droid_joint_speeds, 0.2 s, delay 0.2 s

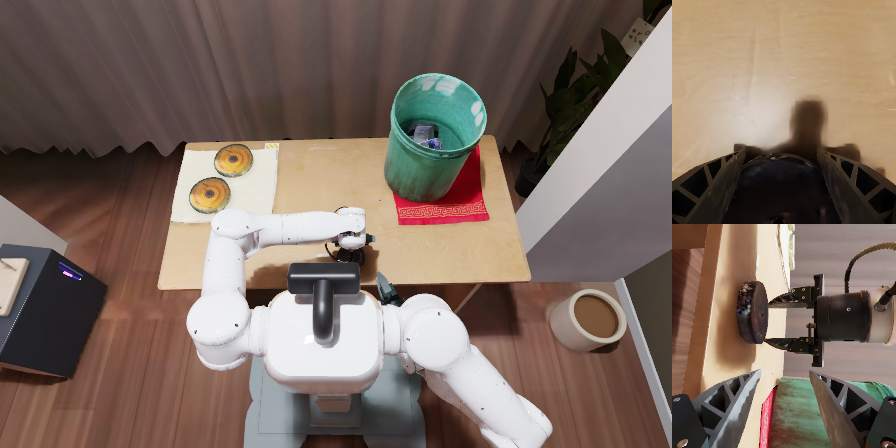R joints -144 -49 73 -116 -72 13 -32, 249 -144 70, 92 37 -12, 11 5 99, 40. L joints 22 -79 8 -89 -142 5 75, 385 -62 19, 26 -1 -97, -1 -100 0, 56. Camera -191 -34 1238, 47 1 -88, 0 -100 -2

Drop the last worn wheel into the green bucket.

[-0.02, -0.14, -0.15, 0.14, -0.12, 0.10, -0.13, 0.51, -0.01, -0.05, 0.11, -0.27, 0.03, -0.16, 0.10, 0.31]
